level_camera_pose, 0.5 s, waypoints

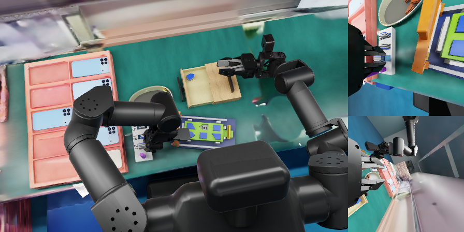R 179 932 435, -100 -3 -7, -7 38 92, 33. L -110 1115 172, -35 94 -6, 15 0 -99, 20. Camera 1175, 0 97 26, 100 0 0
R545733359400497493493538592033 L472779293465594494515500401020

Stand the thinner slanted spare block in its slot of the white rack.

R545733359400497493493537592034 L473781294464593495515500401008
